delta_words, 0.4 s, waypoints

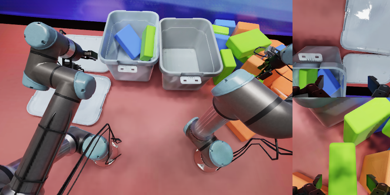R 639 732 544, -17 98 12, 55 0 84, 88. L -291 571 519, 4 86 51, -100 1 6, 88. Camera 999, 0 88 47, 100 0 0

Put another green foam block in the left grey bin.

R left 12 down 68 away 5 tipaway 0
